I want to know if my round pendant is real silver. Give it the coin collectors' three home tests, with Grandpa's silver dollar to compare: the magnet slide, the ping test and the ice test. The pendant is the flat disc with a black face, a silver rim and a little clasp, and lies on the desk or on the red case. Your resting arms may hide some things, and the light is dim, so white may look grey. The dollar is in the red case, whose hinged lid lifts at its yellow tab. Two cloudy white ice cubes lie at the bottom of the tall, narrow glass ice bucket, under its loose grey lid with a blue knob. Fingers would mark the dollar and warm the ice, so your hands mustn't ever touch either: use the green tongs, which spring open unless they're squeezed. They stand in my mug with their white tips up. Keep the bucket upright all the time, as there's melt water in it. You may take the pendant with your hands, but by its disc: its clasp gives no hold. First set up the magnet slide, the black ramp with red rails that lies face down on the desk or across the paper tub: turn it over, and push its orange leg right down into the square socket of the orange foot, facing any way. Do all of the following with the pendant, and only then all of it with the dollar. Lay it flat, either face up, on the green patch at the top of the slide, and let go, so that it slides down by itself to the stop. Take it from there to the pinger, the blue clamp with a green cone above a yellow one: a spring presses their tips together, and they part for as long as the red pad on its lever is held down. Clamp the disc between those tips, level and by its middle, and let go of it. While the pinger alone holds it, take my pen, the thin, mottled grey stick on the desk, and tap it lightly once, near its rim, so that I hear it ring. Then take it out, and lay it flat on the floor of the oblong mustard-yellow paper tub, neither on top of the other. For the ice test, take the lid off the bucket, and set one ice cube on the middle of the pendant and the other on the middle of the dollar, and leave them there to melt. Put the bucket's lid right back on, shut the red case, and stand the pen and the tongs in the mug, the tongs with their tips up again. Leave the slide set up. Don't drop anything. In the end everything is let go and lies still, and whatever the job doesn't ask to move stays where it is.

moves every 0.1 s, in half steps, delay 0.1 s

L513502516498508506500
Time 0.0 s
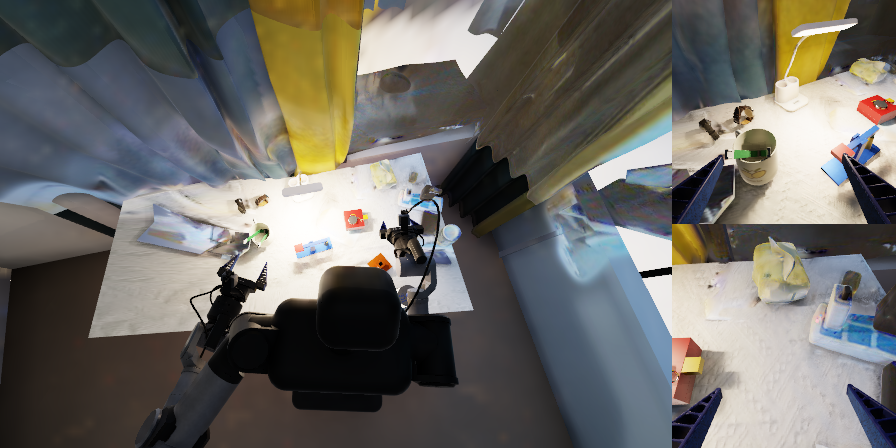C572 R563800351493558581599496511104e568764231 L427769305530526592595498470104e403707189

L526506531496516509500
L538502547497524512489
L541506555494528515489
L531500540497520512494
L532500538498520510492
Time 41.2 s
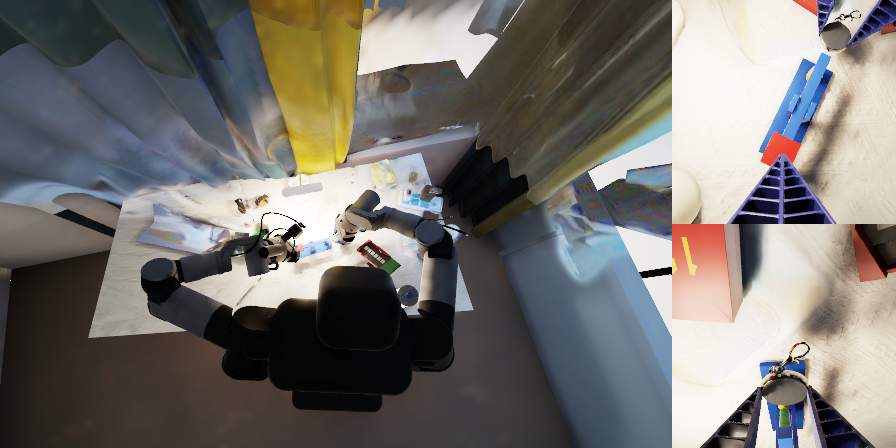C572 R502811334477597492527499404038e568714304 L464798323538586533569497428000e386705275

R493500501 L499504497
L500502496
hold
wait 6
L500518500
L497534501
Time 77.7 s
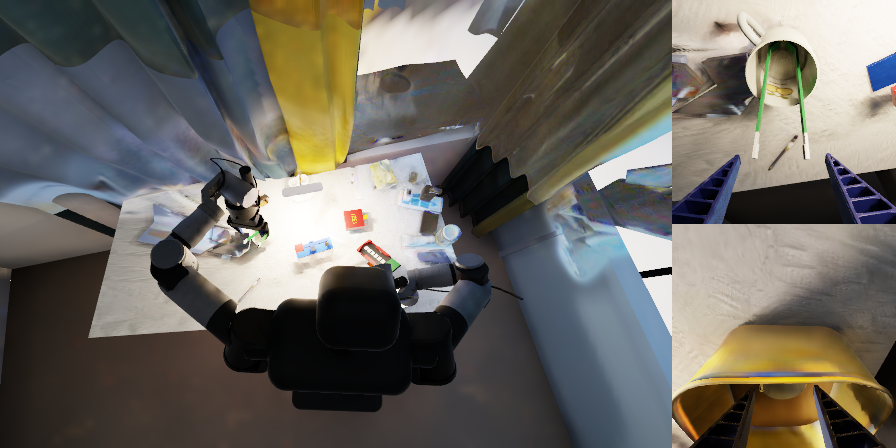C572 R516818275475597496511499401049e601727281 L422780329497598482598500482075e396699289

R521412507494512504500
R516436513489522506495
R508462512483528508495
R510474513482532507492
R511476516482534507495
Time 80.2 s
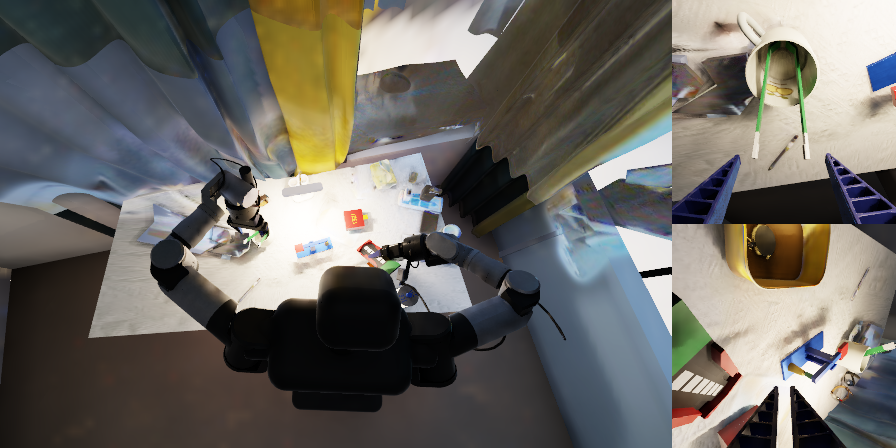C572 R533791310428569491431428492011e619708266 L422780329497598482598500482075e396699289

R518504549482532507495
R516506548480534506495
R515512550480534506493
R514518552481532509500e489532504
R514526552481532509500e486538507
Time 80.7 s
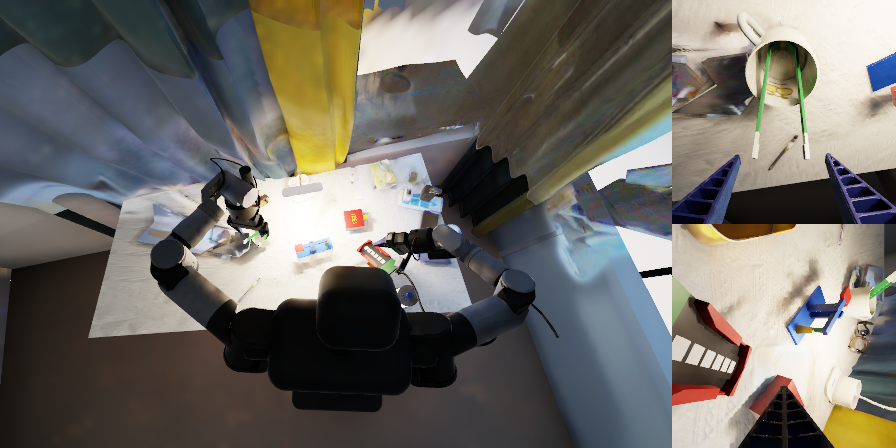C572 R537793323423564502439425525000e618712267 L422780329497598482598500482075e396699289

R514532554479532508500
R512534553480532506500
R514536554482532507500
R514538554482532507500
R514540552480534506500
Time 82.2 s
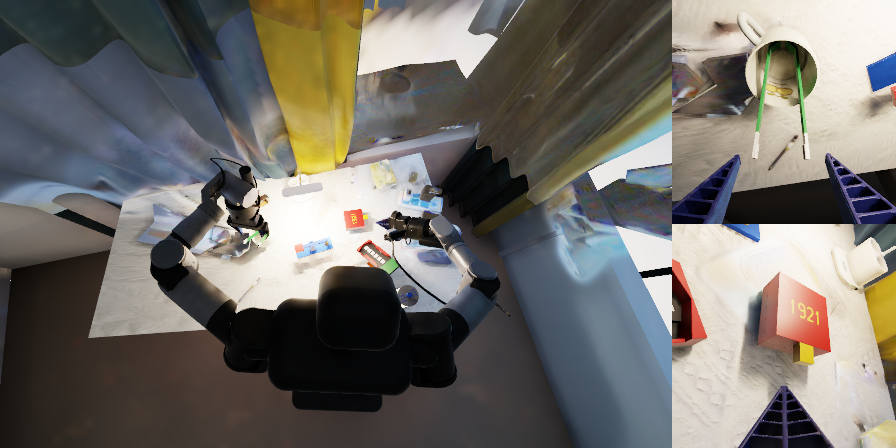C572 R544813352423558528483440578000e603730277 L422780329497598482598500482075e396699289

R502506512495508502500
R503506512495506502500
R502504510497504501500
R500502504
hold
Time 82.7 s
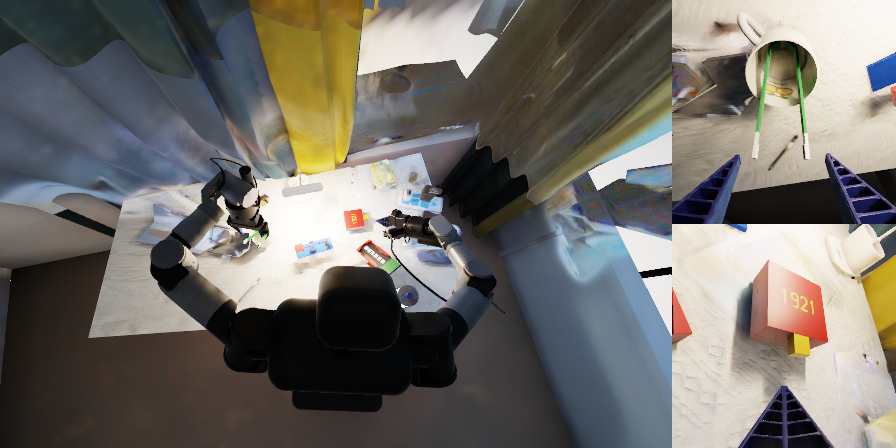C572 R545815354424558530488442581000e601732278 L422780329497598482598500482075e396699289

hold
hold
R478512510
R460528517
R453530519
R461526520
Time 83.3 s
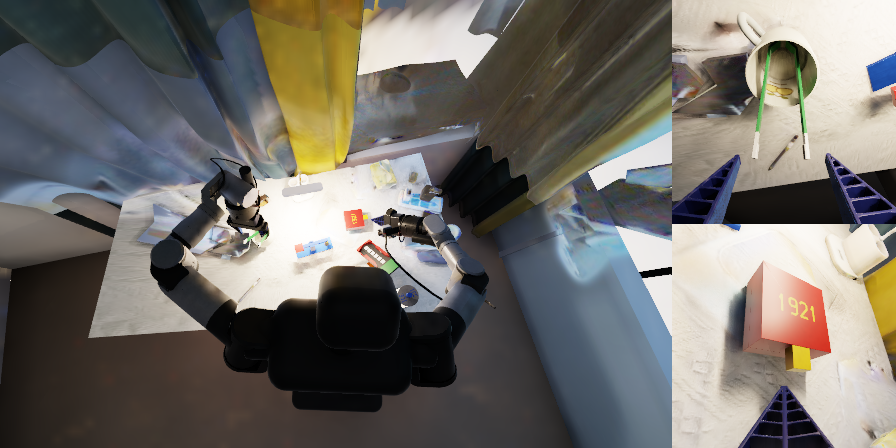C572 R539818357424557530489442581000e597734280 L422780329497598482598500482075e396699289

R475494513
R488468503
R489454500
R480456496
R475458493
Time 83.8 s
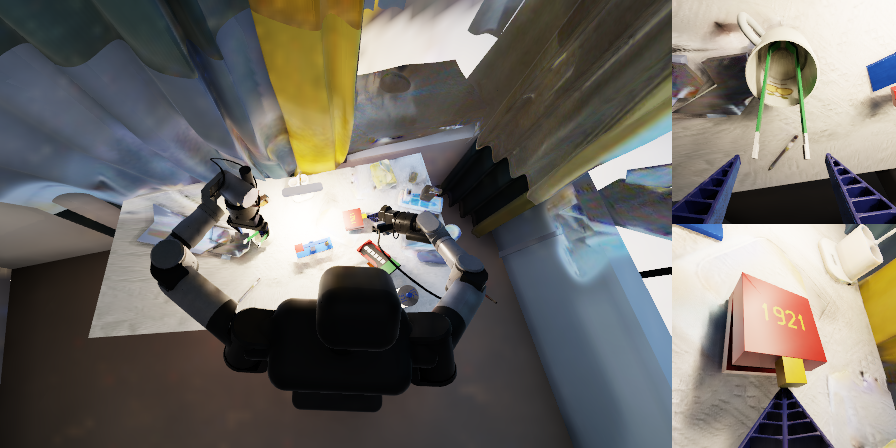C572 R534814359424558531489442581000e597731282 L422780329497598482598500482075e396699289

R472460494
R468462493
R466464494
R464468493
R462472492
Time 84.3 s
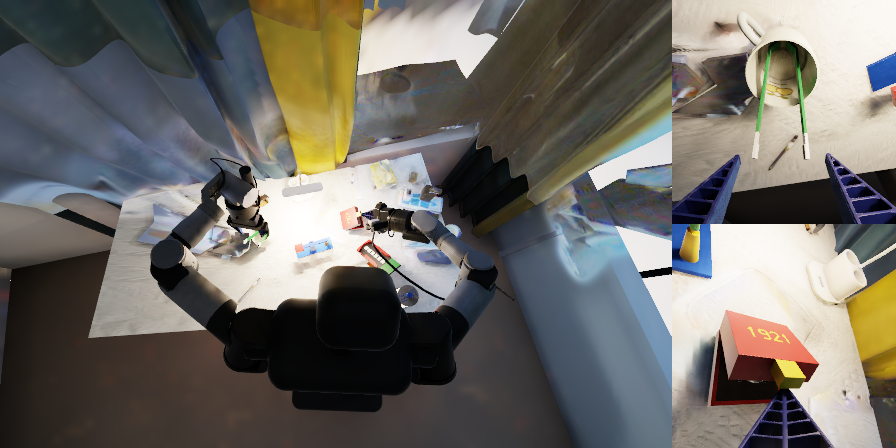C572 R527804358424558531489442581000e601724283 L422780329497598482598500482075e396699289

R460476491
R457478492
R456484492
R456488492
R471494492
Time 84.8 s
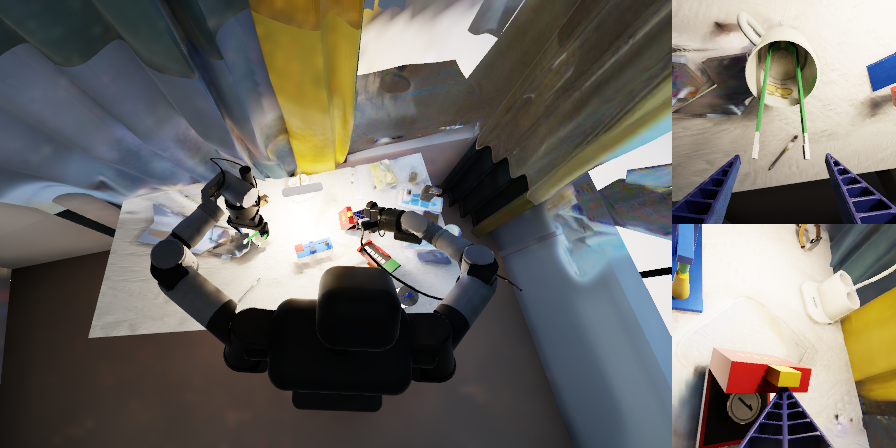C572 R517799357424558531489442581000e600719287 L422780329497598482598500482075e396699289

R475498493
R474500495
R468498493
R480500496
R486500496
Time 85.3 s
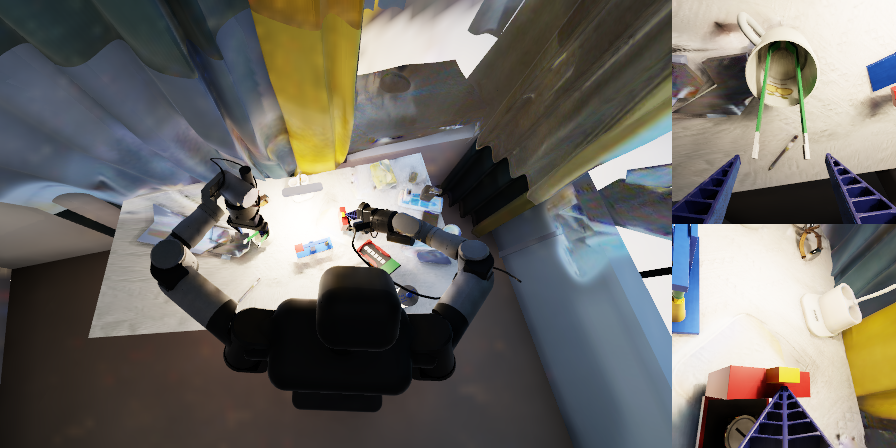C572 R510798356424557530489442581000e598718290 L422780329497598482598500482075e396699289

R486500496
R485500495
R485502495
R484502497
R484500497
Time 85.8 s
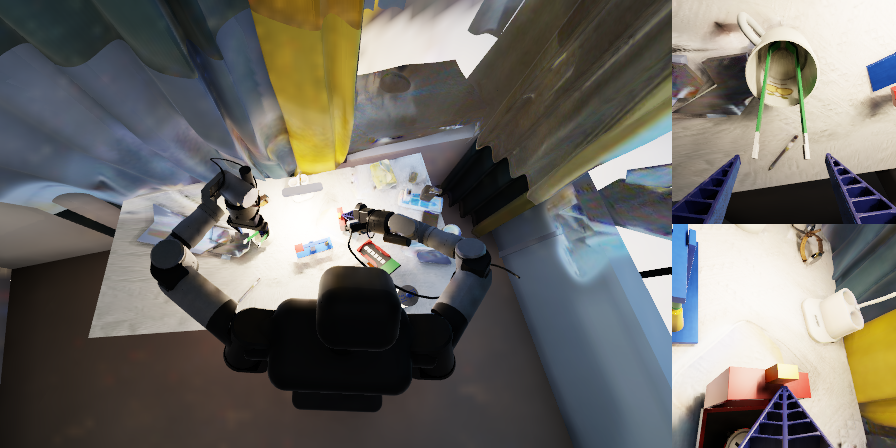C572 R507799355424558531489442581000e596717291 L422780329497598482598500482075e396699289

R490500498
hold
hold
hold
hold
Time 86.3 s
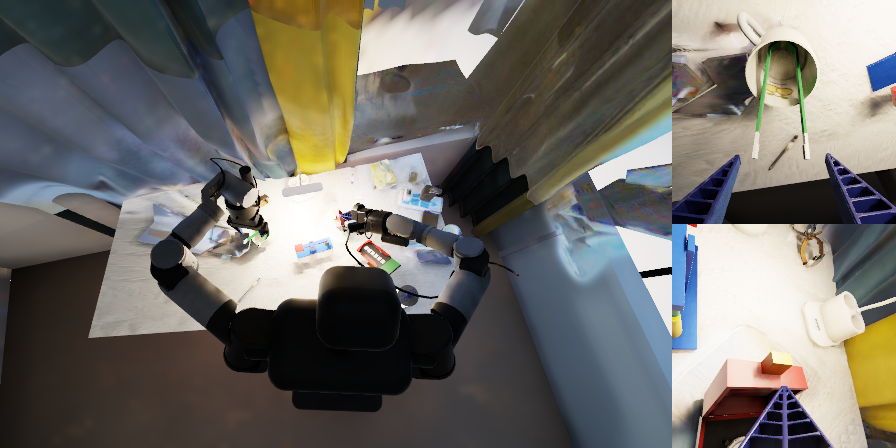C572 R505799355424557530489442581000e595717292 L422780329497598482598500482075e396699289

hold
hold
hold
hold
L500522496502502501500
L498542490502506501500
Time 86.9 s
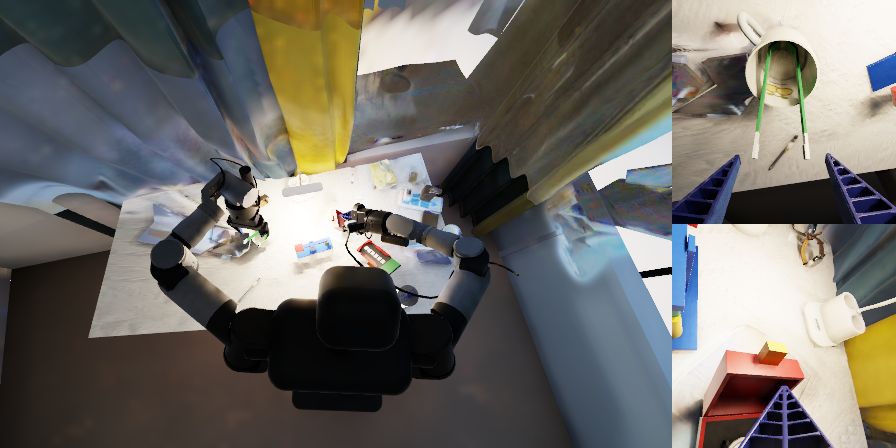C572 R505799355424557530488442581000e595717292 L422781330497599483598500482075e396699289

L495558481499508502500
L495564481499508502500
L496556483497506501500
L496544485
L497522492500500500460
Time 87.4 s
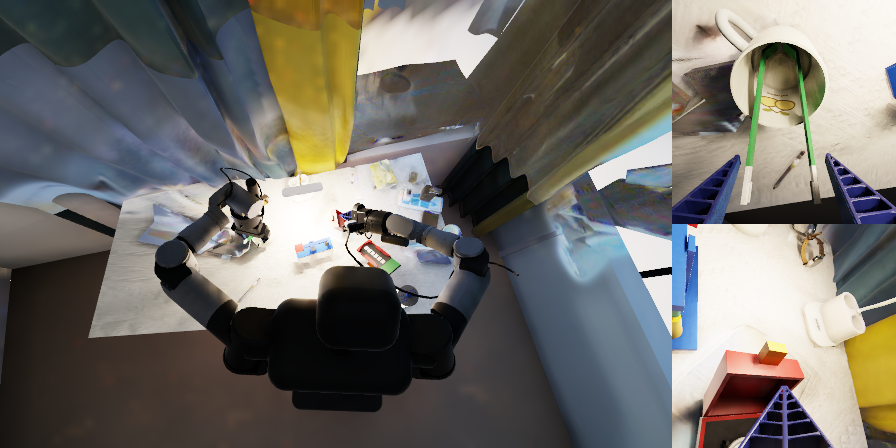C572 R505799355424557530488442581000e595717292 L421794327495599484597501477075e395704288

L496508494500500500460
L497502497500500500460
L499502497500500500460
L498502499500500500469
L498500499500500500482
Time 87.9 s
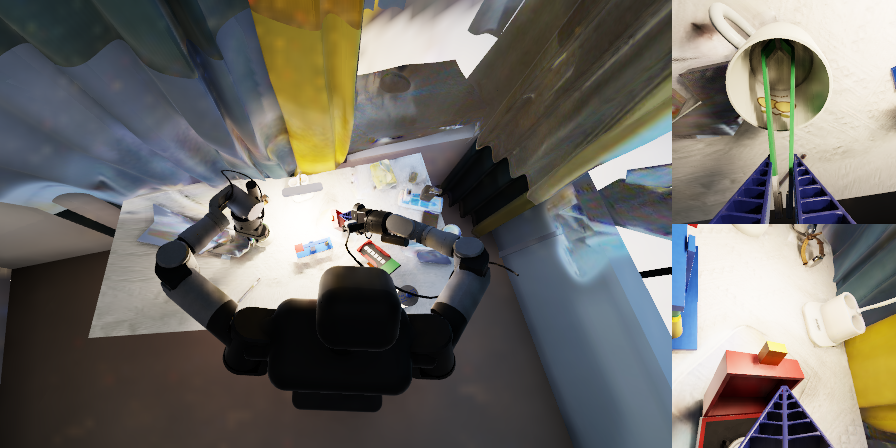C572 R505799355424557530488442581000e595717292 L421796326495599484597501477019e395705287

L498500499500500500482
L498502499500500500482
L498476499
L498450499
R516488494 L501430503
R530476487 L504428502
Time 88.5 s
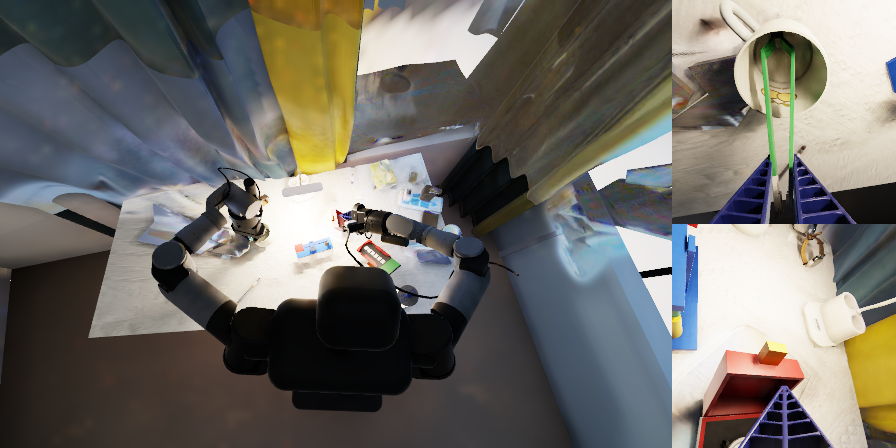C572 R506798354424557530488442581000e596717291 L420789326495599484597501477019e394702287

R536474487 L502434501
R525464478513496501514 L514434497502504490490
R520454469527492503507 L528432495502510479490
R508454466531488505505 L537452494505512474490
R498458469533488504500 L543474490506514470490
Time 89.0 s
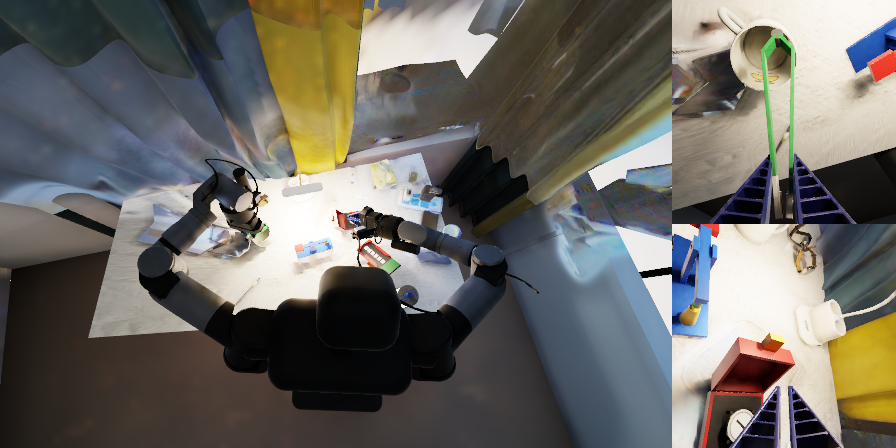C572 R512790349422553534485432572008e606714283 L425772325504599485596492472019e391694283

R497458472536488503505 L543486486505514467490
R498460471533488504505 L541486485504514467490
R500460474533488504507 L541484487503514468490
R500460474535488504505 L542484488505512469490
R499460473535488504507 L542484488505512467490
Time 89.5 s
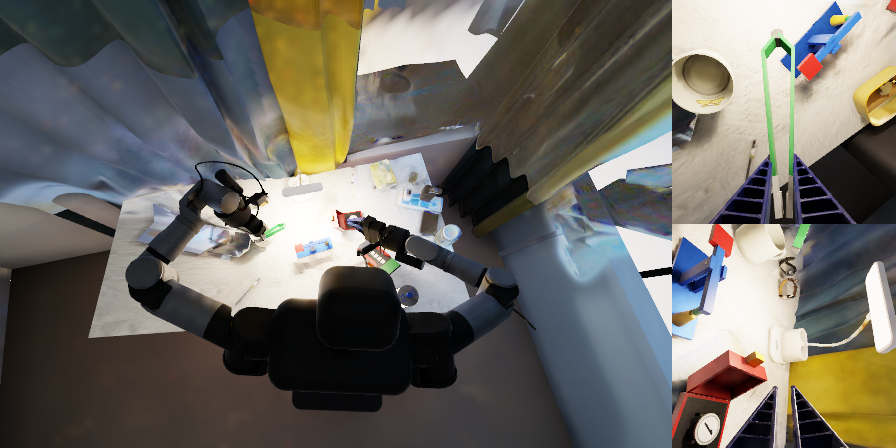C572 R512779342417539539479412543014e613723269 L437767323532594487584465459019e387692277

R499460473533488504505 L541486485505514469490
R500458474534490502507 L541486487505512469490
R500460474536490503505 L543484486504512467490
R499460473535488504507 L541484487503514468490
R502460475533488504505 L540484489505514469490
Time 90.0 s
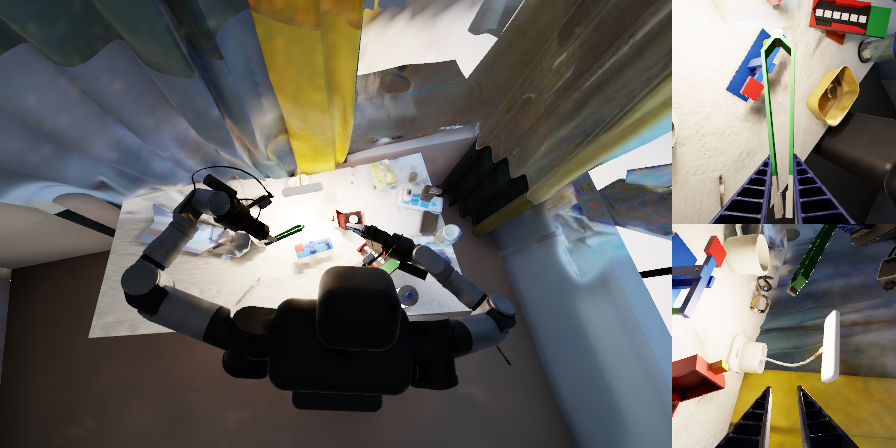C572 R510769334411524539478403509024e612735252 L449763319557581485564445447019e385693273

R502458475534488502507 L542484488505512467490
R500458474536488503505 L542486488504512467490e499538497
R500460474535488504507 L542486488504512467490e502546501
R500462474533488504505 L542484488504512467490
R501464477534490502507 L541484487503514468490
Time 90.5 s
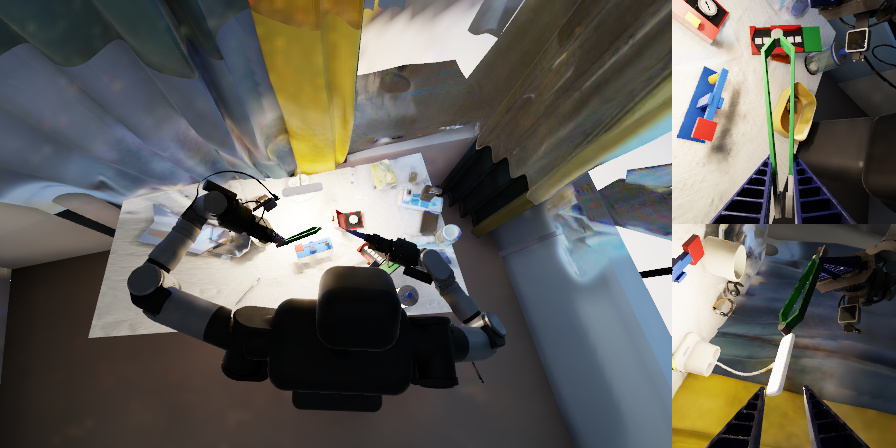C572 R510759326406510533481405474034e607744242 L461758316577561480537432437019e385701273

R501462477536490503505 L542482488503514468490
R502462475533488504507 L542482490505512469490
R502468479530490502505 L534486491504510471490
R503478488520494500500 L523492492502508481490
R502482490514494502505 L519494495500506485490
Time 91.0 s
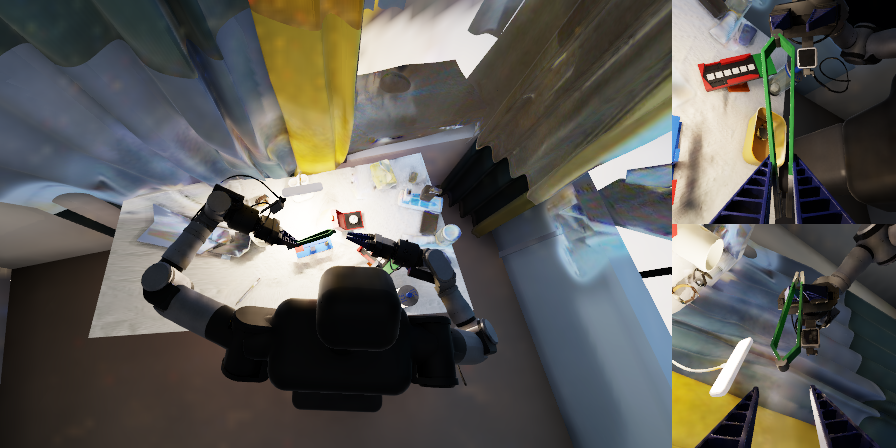C572 R509750320403500524487417446044e603748238 L471754313588539472510428431019e388711275

R501482487517494501500 L519490495502506486490
R501484492515496500500 L515492496501504487490
R501486492513496501500 L512494497500504489490e511532500
R501488494510496502500 L510496498501504492490e510532498
R502492496506498501500 L507494499501502492490
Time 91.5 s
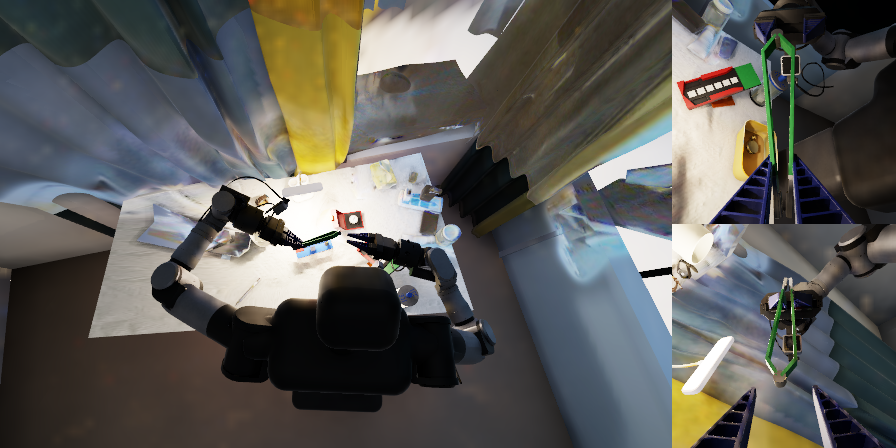C572 R509746317402496519490424435048e602749239 L475752312590530468499429430019e390717277

R503492497506498501500 L506496496501502494490
R502490494508498501500 L508498497501502494490
R502490496508498501500 L510496498501502492490
R501492498506498501500 L505496498501502494490
R502496501 Le505516498
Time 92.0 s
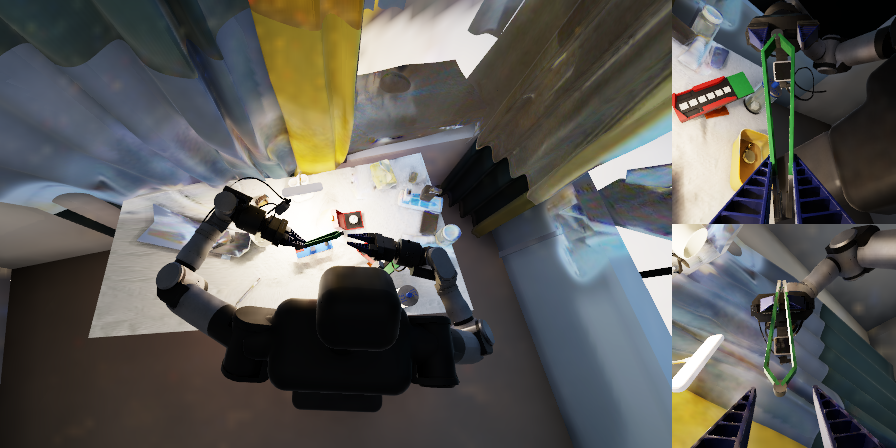C572 R509744315402494517492428431048e601749239 L477751311591525467493430429019e392721277

Le505514498
hold
hold
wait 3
R482498505502498501500
R462496512506494502500
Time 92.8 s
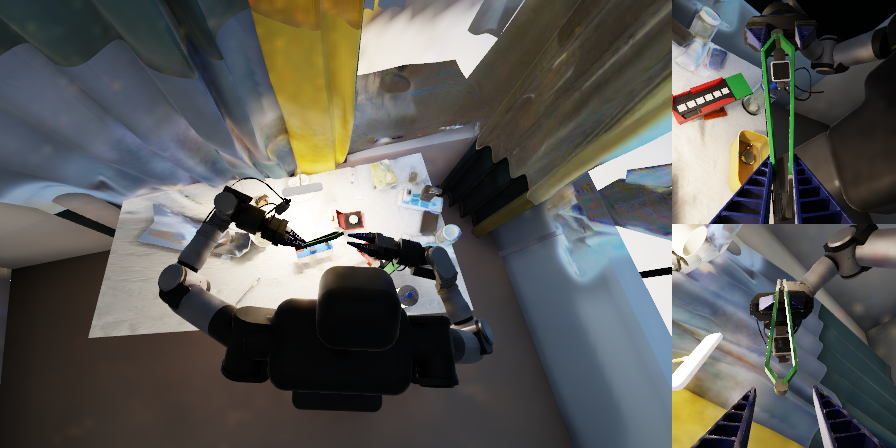C572 R509743316402494516493429430048e601750240 L477751311591524466492430429019e393723277

R453498512506494502500
R456500511504494500500
R465500506
R472498503 Le505514498
R485500500500500500460e487508501 Le505514498
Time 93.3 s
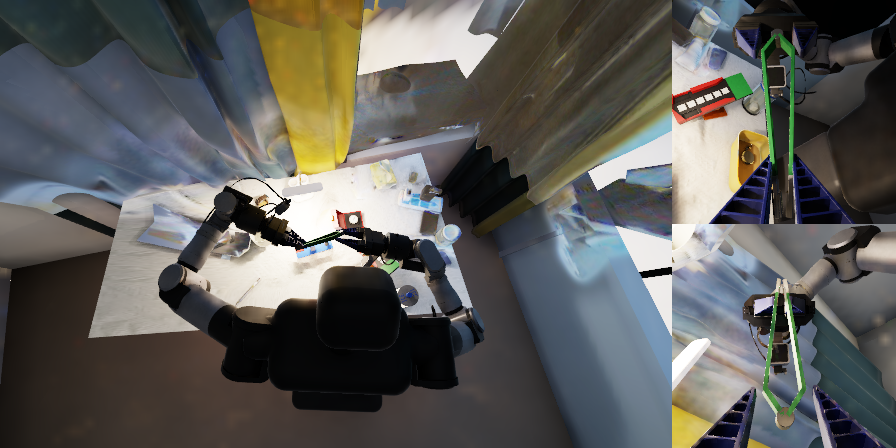C572 R499743318401493512496432427048e596752247 L477751311591524466492430429019e393723277

R494498498500500500460e490508498
R500500500500500500466
R500500500500500500467
R500500500500500500467
L500500500500500500530
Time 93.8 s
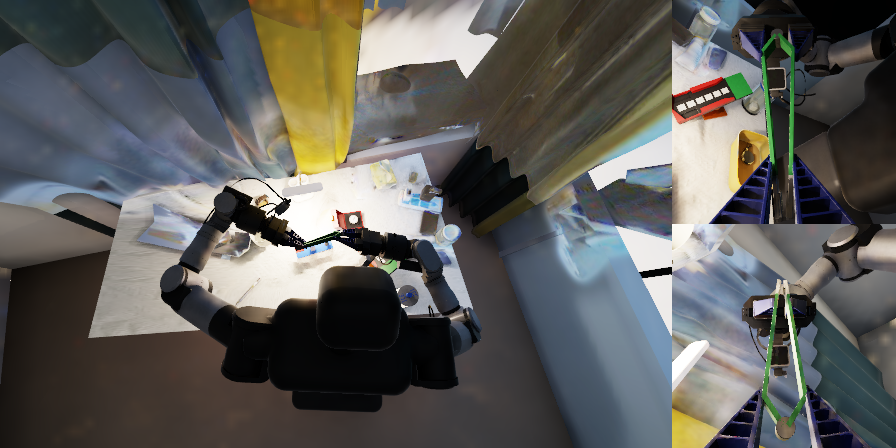C572 R498743318401493512496432427034e595753247 L477751311591524466492430429019e393725276

L500500500500500500530
L500500500500500500523
L500500500500500500505
hold
hold
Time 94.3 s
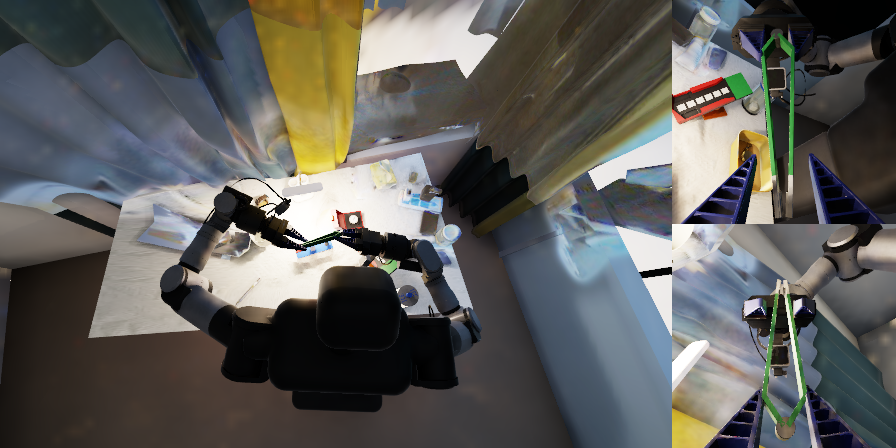C572 R498743318401493512496432427034e595753247 L477751311591524466492430429047e393724276

hold
L482496505
L466492513
L462488518
L467488516
L473490512
L478492510
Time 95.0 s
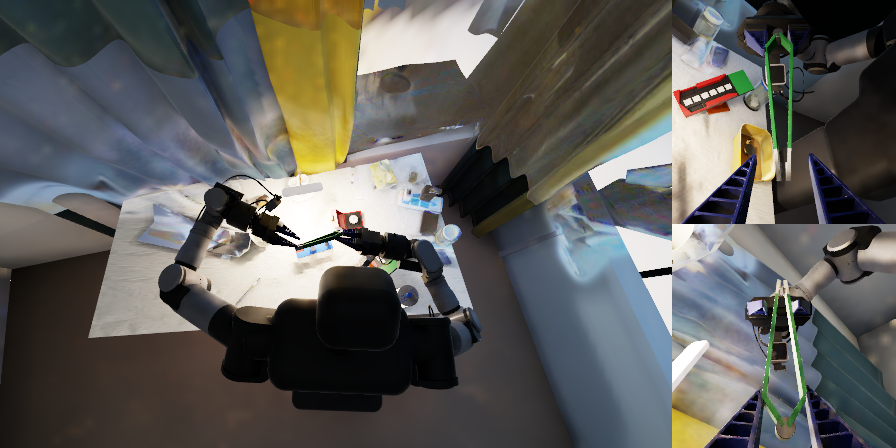C572 R498743318401493512496432427034e595753247 L469749314591524466492430429047e393723277

L486496507
L491496507
L491494505
L489494504
L489496504
